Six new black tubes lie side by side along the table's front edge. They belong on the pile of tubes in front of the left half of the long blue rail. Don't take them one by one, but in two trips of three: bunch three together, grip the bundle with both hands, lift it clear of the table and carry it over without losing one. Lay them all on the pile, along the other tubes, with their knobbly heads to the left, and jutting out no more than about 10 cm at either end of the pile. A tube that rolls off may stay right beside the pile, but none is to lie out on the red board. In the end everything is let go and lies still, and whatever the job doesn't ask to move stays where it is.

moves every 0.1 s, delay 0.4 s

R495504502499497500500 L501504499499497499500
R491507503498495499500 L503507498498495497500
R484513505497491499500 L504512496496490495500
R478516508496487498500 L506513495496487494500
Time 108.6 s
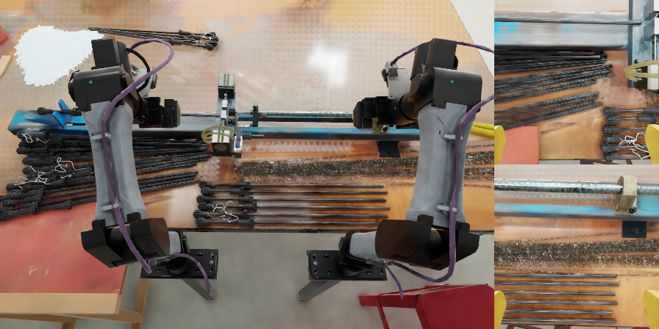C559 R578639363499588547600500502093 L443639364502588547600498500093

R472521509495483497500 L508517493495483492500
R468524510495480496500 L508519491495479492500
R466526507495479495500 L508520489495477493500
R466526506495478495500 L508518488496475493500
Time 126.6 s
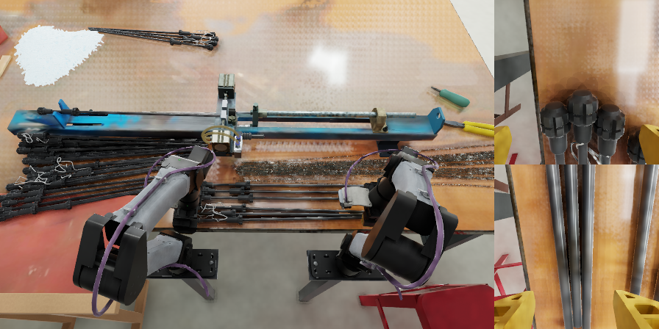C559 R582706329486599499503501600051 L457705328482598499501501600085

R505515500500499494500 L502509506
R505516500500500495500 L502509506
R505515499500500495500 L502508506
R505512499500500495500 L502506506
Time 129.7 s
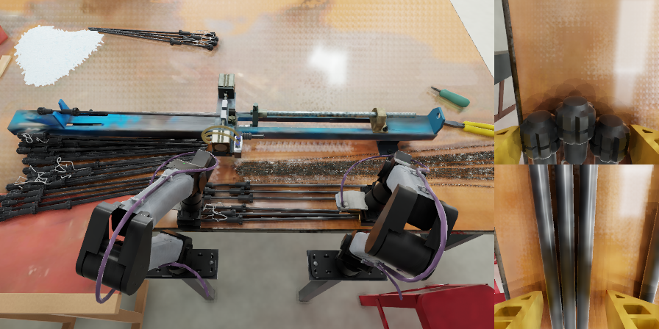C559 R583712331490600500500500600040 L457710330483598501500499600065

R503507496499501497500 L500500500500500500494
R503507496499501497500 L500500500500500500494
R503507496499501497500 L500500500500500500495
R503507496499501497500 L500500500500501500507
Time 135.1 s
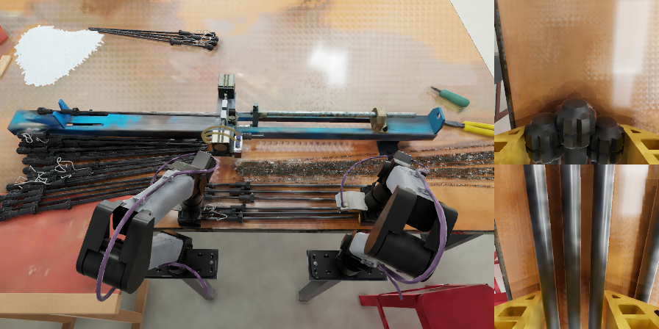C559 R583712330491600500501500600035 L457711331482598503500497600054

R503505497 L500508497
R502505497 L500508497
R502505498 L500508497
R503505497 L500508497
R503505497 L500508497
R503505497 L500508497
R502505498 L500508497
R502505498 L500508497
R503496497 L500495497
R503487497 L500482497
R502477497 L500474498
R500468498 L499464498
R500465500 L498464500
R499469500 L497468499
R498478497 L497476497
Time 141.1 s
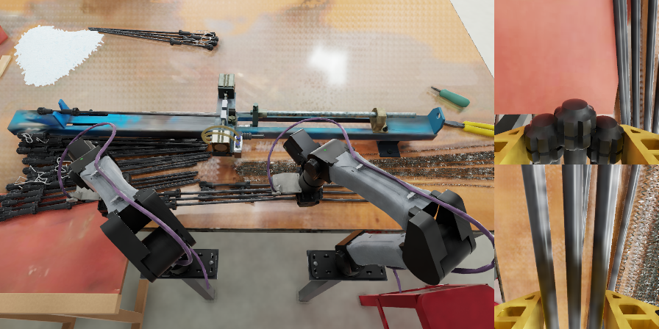C559 R537694339494599512494487599035 L411692332483598507494492599054

R462504515506505503500 L462499532513505501490
R455504516507505503500 L453499534513504502490
R465505514506504503500 L464500529512504502490
R466505513506504503500 L465501529512504502490
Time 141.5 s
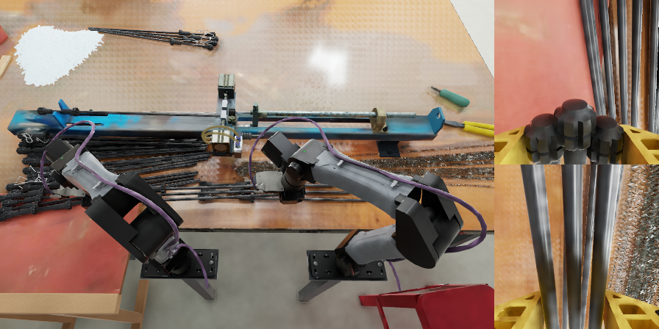C559 R526694342494598518496482598035 L400692337483598514496485599054

R463505513506504503500 L462500530512504502490
R454505516506504503500 L453500533513504502490
R464506513505504503500 L463501528511504502490
R465506513505504502500 L464502528511504501490
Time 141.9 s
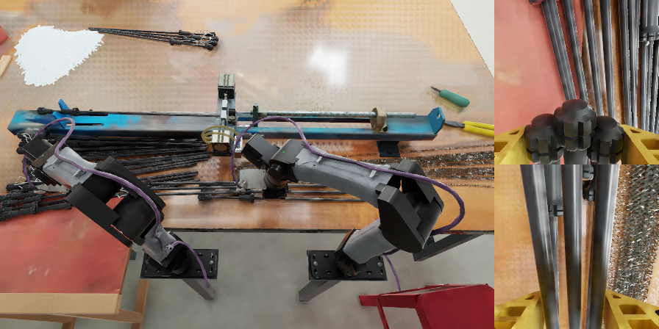C559 R515694345494597524497476597035 L388692342483596521497479598054

R463506513505504502500 L462502529511504501490
R455507515505504502500 L454502531512504501490
R466508511503503502500 L465504525510503501490
R467509511503503502500 L466504525509503501490
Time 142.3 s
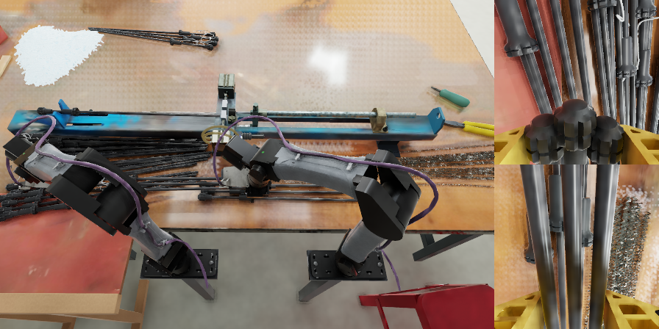C559 R504694348494595529499471596035 L378692346484595526498474596054

R464509511503503502500 L463504526509503501490
R456509513503504502500 L455505529509503501490
R466510509502503501500 L465508522507503501490
R467510508501503501500 L466509520506503501490
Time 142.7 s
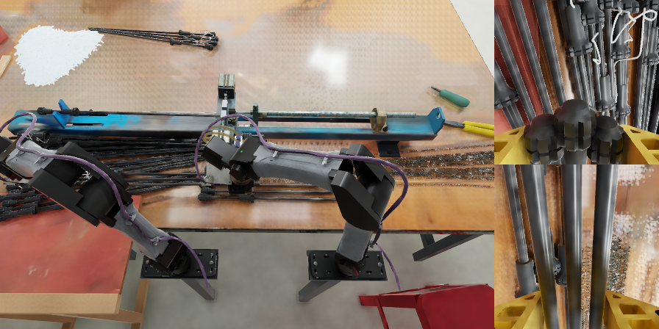C559 R493694351494594534500466594035 L367692350484594531499468595054

R465510508500503501500 L464510521505503500490
R457511511 L456510524505503500490
R468513507 L466511519504502500490
R470513506 L468514516503502500490
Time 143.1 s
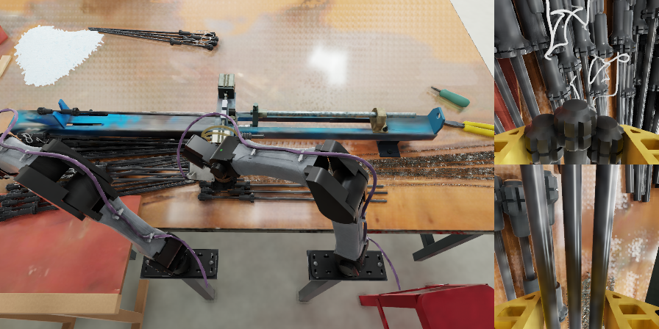C559 R481695355493592538501462593035 L355692355484592536501464593054

R467512507 L466514516
R458514511 L457514518503502500490
R469517507 L467516514
R478517514498499499500 L475519512501499499490
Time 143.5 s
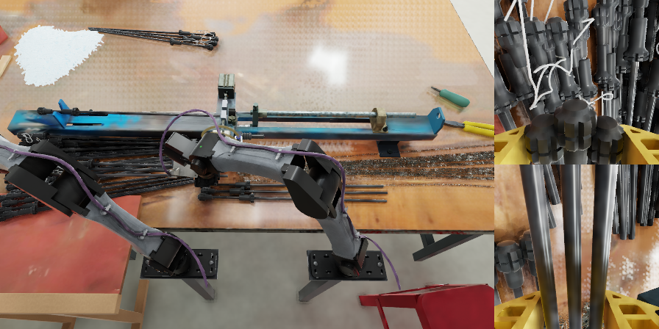C559 R470695358493592539502461592035 L343692359483591538501462592054

R483515523498497499500 L481520512501497499490
R480515532499495499500 L479520514501495499490
R484519538498492499500 L484522512501494499490
R490519537498491499500 L491523509500493498490
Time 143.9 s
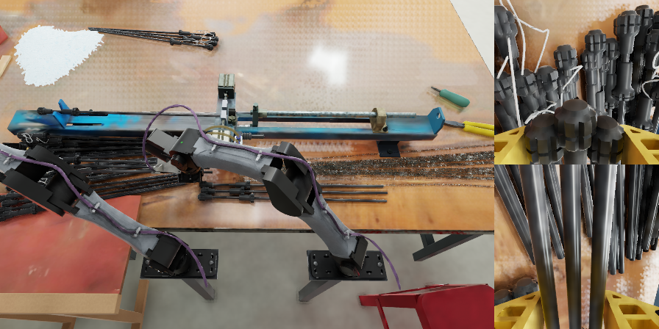C559 R458696362492592539502461592035 L331692362483590539501460592054

R496517533497491500500 L496523507499493498490
R498517522497494500500 L498522508499496498490
R499523518496495499500 L498526508499497499490
R499528515496496499500 L498529508500497499490
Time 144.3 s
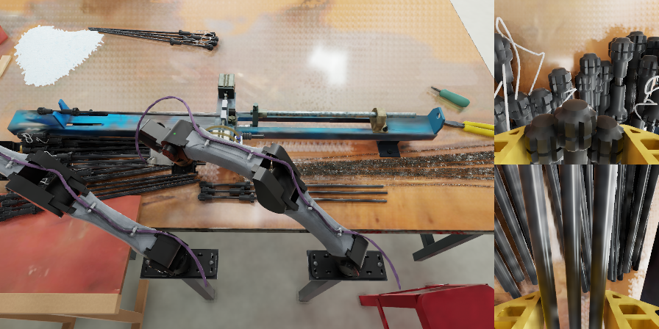C559 R452697370492591540497460591035 L326692364480590540497459591054

R499531515496496499500 L498530508
R498529513496497500500 L497522509
R497527512497498501500 L496515511502499503490
R497528511497499501500 L496514511502500503490
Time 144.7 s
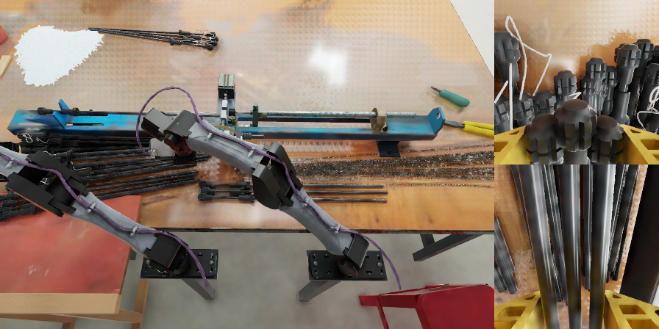C559 R452697377489591540491459591035 L326696363480591537490460591054

R497528509497499501500 L496515511502500503490
R496527508497499502500 L494508512502500504490
R496528508498500502500 L494508512502500505490
R496530507498500502500 L494509512502501505490
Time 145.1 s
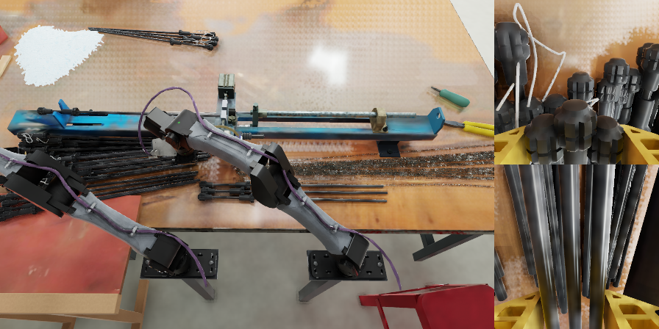C559 R452699379490592539489460591035 L327701363482592535487462592054

R496528506498500502500 L495509512502501504490
R497523506498500502500 L495507511502501504490
R499520506497500501500 L497506511502501503490
R499519505497500501500 L497507510502501503490
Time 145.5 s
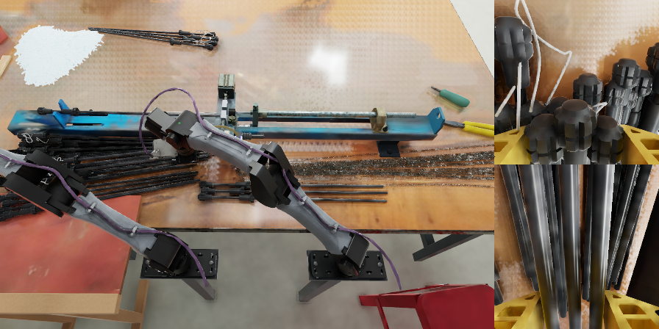C559 R452701379490592538488461591035 L327703363482592535487462592054

R499519505497500501500 L497506510502501503490
R499519505497500501500 L497507511502501503490
R499519505497500501500 L497507511502501503490
R499519505497500501500 L497506510502500503490
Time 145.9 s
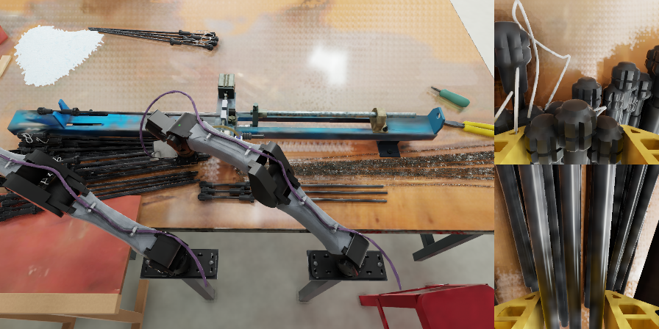C559 R451703379490592539489460591035 L326703363481591536487462591054

R499518505 L497506511502501503490
R500516504 L498507510
R501511503 L499506510
R502507502 L500506510
R502507502 L500506510
R502507502 L500506510
R502507502 L500506510
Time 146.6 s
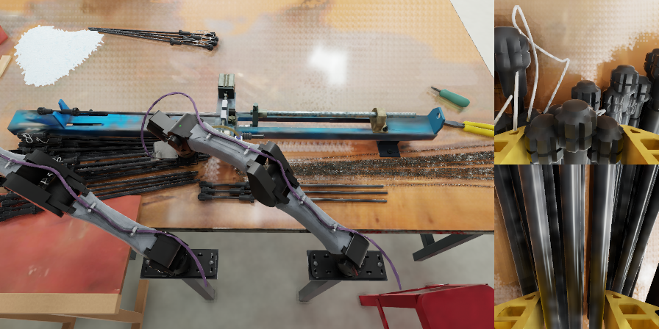C559 R451706380488592537489462592035 L326703363480591536487462591053

R502507502 L500506510
R502506502 L500506510
R501505501 L499506508
R501503500 L499505505
R500502499 L498504503
R500502499 L498504503
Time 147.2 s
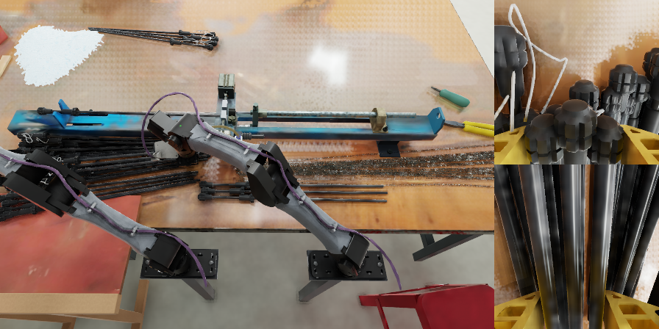C559 R451706381488592536489462592035 L326704364479591536488461591053

R500502499 L498504503
R500502499 L498504503
R500502499 L498504503
R500502499 L498504503
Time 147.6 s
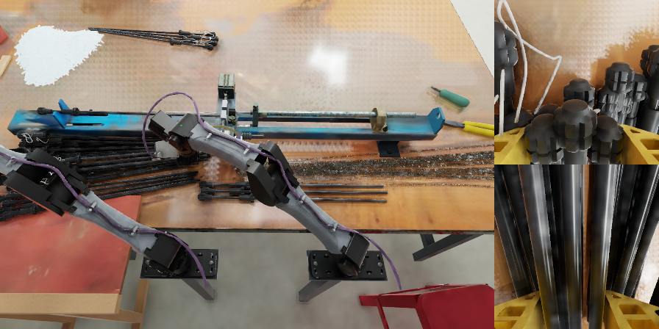C559 R451707381489592536489462592035 L326704365479591537488460591053

R500502499 L498504503
L498504502
L499504502
L499504502
R501499498500500500518 L499503502500500500518
R501499498500500500518 L499503502500500500518
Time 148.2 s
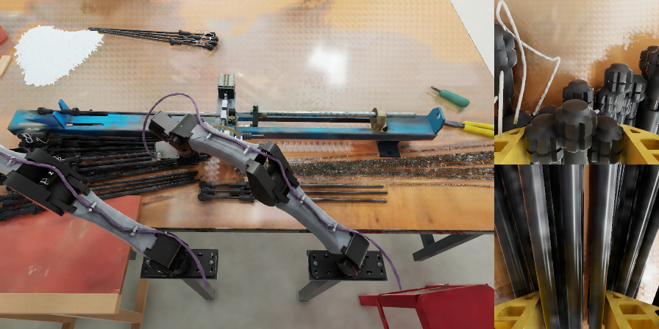C559 R451707381488592537489462592035 L326704365479590537489460591053

R502500496499499499510 L499503502500500500516
R502502492497499498500 L500507495
R502501492497499498500 L499505495497499499500
R502500492497499498500 L499504494497499499500
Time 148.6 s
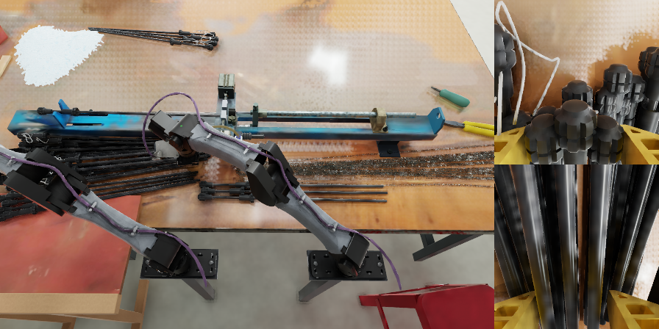C559 R451707383488591539490460591047 L326703366478590538489459590062

R502492490498499498500 L501497493497499499500
R502484489 L502490491497499499500
R505472481 L507479487497499499500
R506460475 L513467482497499499500
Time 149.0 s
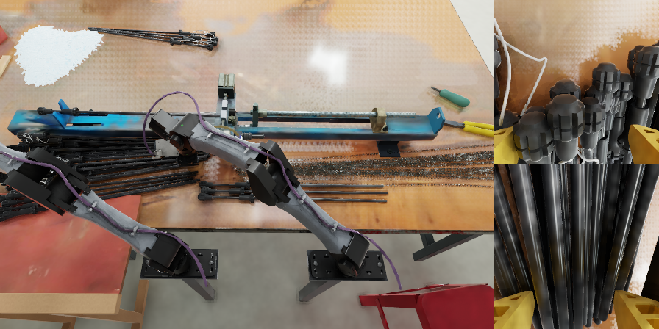C559 R451706383488591539491460591052 L326703367478589540490458590070

R510455466 L522460476497499499500
R511448457499499503500 L529455474
R509445453501499505500 L528455472
R508447457502500507500 L529462473498500502500
R511456460501501507500 L529470474497500502500
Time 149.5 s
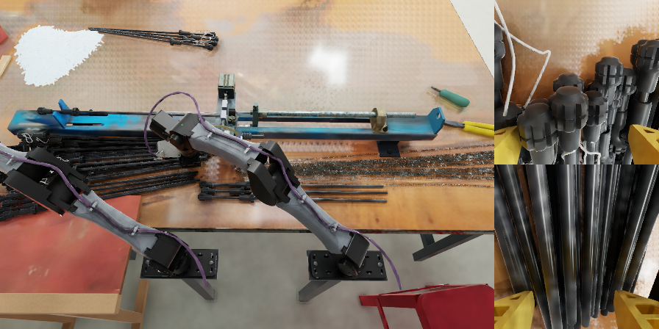C559 R455706380493593536489463592052 L329701365481590538489459591070

R515463462500502507500 L532476476496501502500
R509469474501502507500 L520480482497501503500
R513471479501502507500 L520481487497501504500
R520473482500501508500 L524483489496501505500
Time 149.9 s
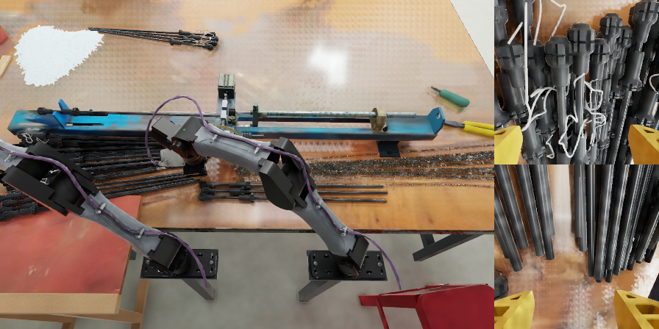C559 R462697365495594533487466593052 L341691359483591537488460591070

R531475480499501507500 L534485487495502504500
R520473486500501508500 L525483492496502504500
R519473492500501509500 L524483496496501505500
R524479497499501508500 L526488496495501504500
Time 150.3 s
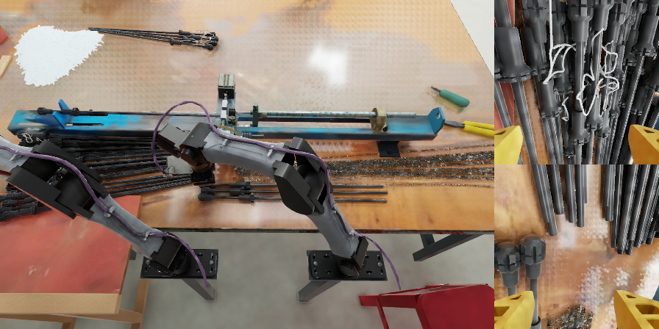C559 R470695358496595532488468594052 L351690355485592536487462592070

R537484497498502506500 L536492493494501502500
R527482498499500506500 L526490495495500503500
R524480497499499506506 L525489494496499504500
R525482496499498506506 L526490493495499503500
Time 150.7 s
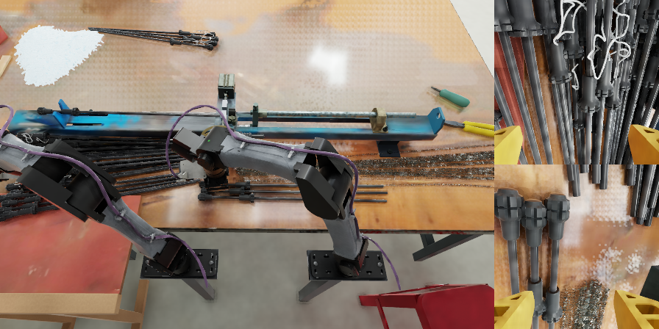C559 R478692354495595530489470595052 L360688354485593534490465593070

R535485494498498505500 L535492493494499502500
R528484496499498505500 L525490494495499503500
R526484496499498505505 L527491493495499502507
R527485495498498505505 L529493491494498502507
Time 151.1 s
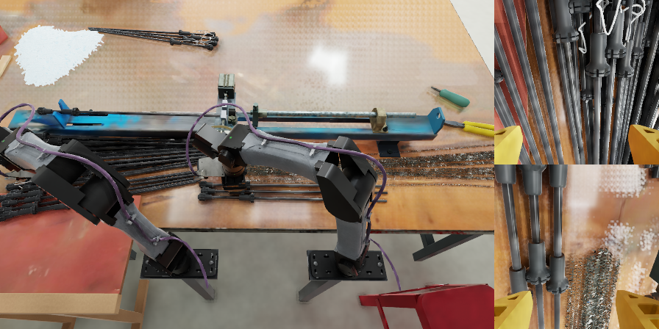C559 R490692354496596526493473596056 L371688353487594530492468595070

R537488494497498504500 L537495490493499501500
R528487495498498504500 L528494492494499501500
R528487494498497504500 L528493491493498501500
R530489492497496504500 L531496488492498500500
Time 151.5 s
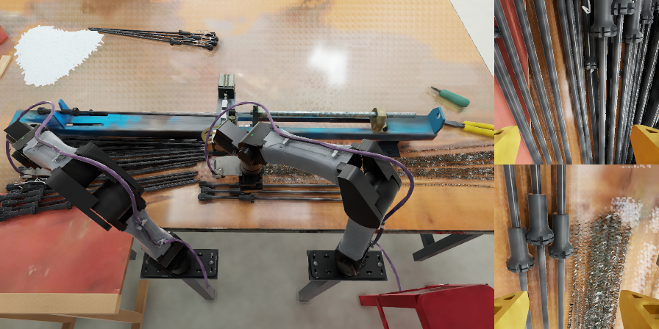C559 R502692354496597523495477597061 L382688353487595528494471596075

R539491490495497503505 L540498487491498499500
R529489492497497503505 L531496487492498499500
R528489491497496503500 L530495486492497499500
R532492487495496502500 L533497485491497499500
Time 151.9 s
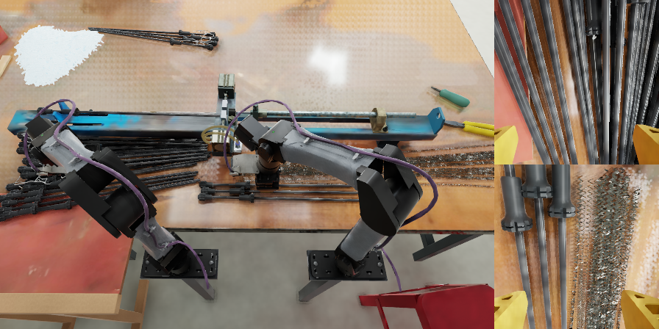C559 R513692354496598520497480598062 L392688354487596526496474596076

R542493486494497501500 L540498484490498499500
R532492486495496501500 L531497485491498500500
R531492485495495502500 L529497484491497500500
R533494484494495502500 L531498483491497500500
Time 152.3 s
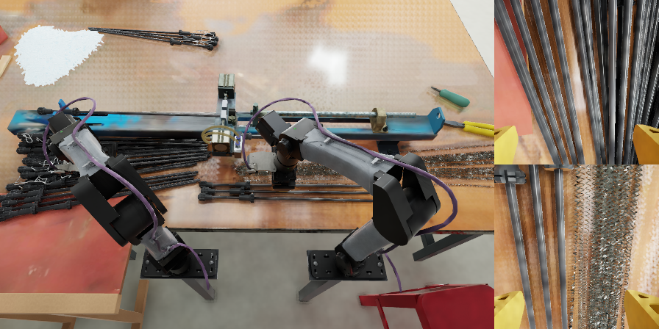C559 R526691354494598517499483598067 L404688354489597522497477597076

R542494484493496501500 L539499482490498500500
R530493484495495501500 L530497482491497500500
R529494484495494502500 L528498482491496501500
R531495483494494502500 L529499482490496501500
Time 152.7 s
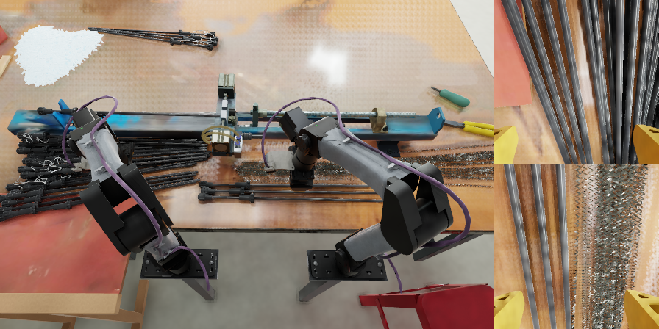C559 R536691354494599514501486599067 L414688354491598519499481598076

R540496483494496502500 L537501482490497501500
R528495483495495502500 L527499482491497501500
R525497483495494502500 L525500482491496501500
R527499484495494502500 L526502482491495502500
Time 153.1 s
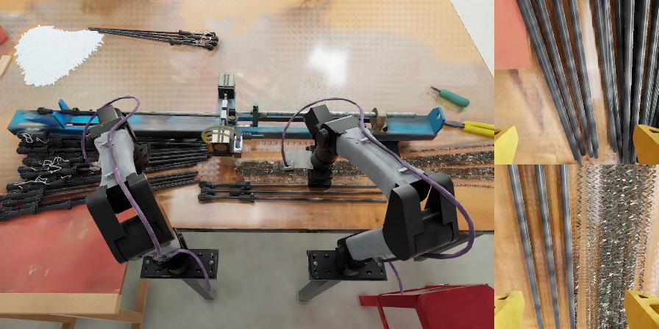C559 R550692354495599510503490599067 L427689354493599515501485599076

R536502484494495502500 L534505482490497502500
R526501484494495502500 L524503482491496502500
R523504484494493503500 L521504483492495503500
R524509485493493503500 L522507484492495503500
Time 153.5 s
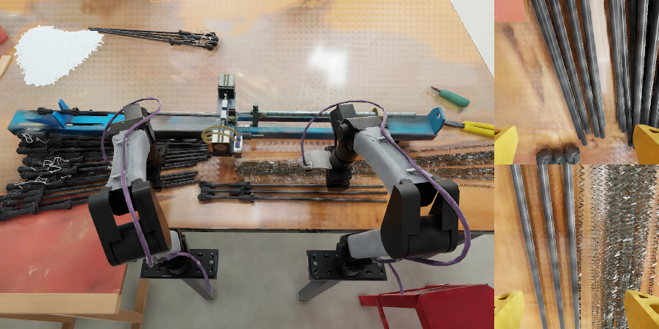C559 R562693353496600507504493600067 L438690354495599512502488599076

R532513485493495503500 L529511484491497503500
R522510487494495503500 L519508487493496504500
R518509492497493503500 L515510489494495504500
R516508495499493502500 L513511491495495504500
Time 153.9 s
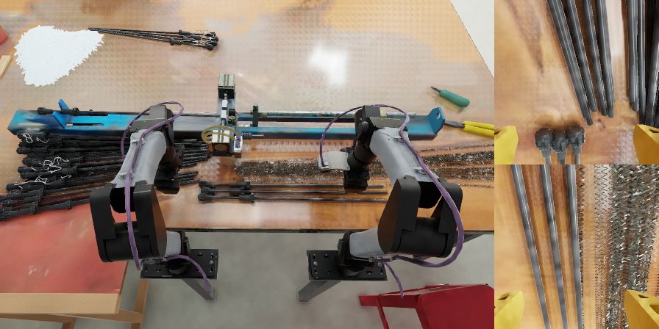C559 R573694352496600506505495600067 L448692353497600509503491600076

R518509496499495502500 L514512493495496505500
R514508496499495502500 L510510495496496505500
R510506498500495502500 L506508496497496505500
R508505497500495502500 L503506496497496505500
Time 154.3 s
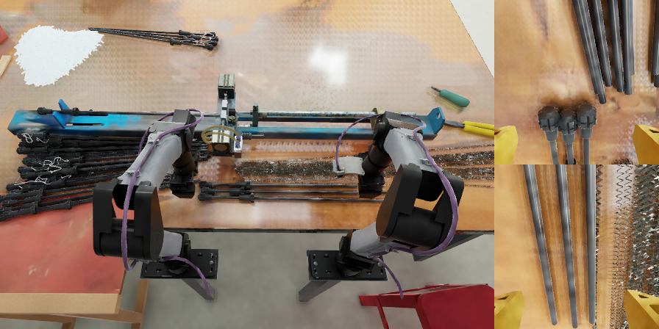C559 R584698349495600500505500600067 L459696350498600505503495600076

R506504497500496502500 L501506495497497505500
R504504497499496502500 L500506495497497505500
R502504497499497502500 L499505494496498505500
R501503497499497502500 L497504495496498506500
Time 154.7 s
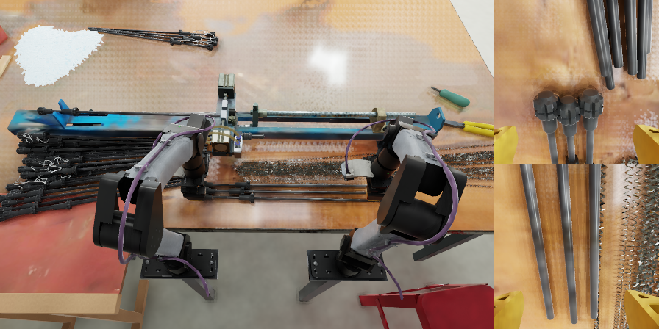C559 R589701349495600500504500600067 L464699350498600504502496600076

R501502496499498502500 L497504495496499506500
R502502496499498502500 L498504495497499506500
R500502496499498502500 L496503495497499506500
R498501496499497502500 L493502495497499506500
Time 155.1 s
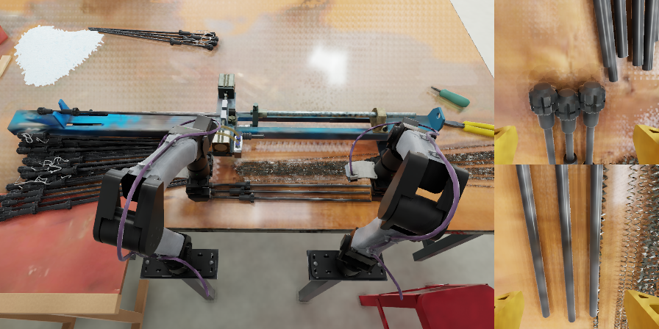C559 R592703349495600500503500600067 L467701350498600504501496600076

R496499496499497502500 L491501495496498506500
R495499495499498502500 L491501494496499506500
R495499495498498502500 L491501494496499506500
R495498495498498502500 L491501494496499506500
